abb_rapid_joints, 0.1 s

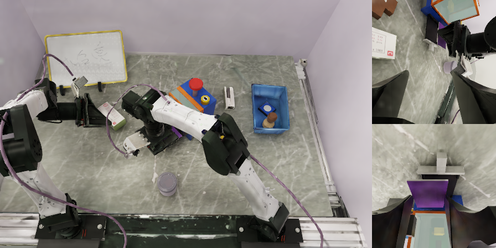R joints 53 136 120 -76 2 -78, 299 27 58, 2 -5 -100, 75 66 -2, 55. L joints 15 104 64 -47 69 26, 320 232 123, 27 -90 -34, -39 -43 81, 79. Camera -175 -14 938, 52 -3 -86, 1 -100 4
T_ROB_R: MoveAbsJ [53.2,136.2,119.8,-75.9,2.2,-77.6], vmax, fine, tool0;
T_ROB_R: g_MoveTo 55.3;
T_ROB_L: MoveAbsJ [14.5,104.3,64.4,-47.0,68.6,25.9], vmax, fine, tool0;
T_ROB_L: g_MoveTo 79.5;

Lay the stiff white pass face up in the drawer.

T_ROB_R: MoveAbsJ [54.1,125.3,106.7,-60.5,5.3,-76.8], vmax, fine, tool0;
T_ROB_R: g_MoveTo 42.6;
T_ROB_L: MoveAbsJ [12.6,102.5,62.3,-43.0,68.9,17.0], vmax, fine, tool0;
T_ROB_L: g_MoveTo 79.7;
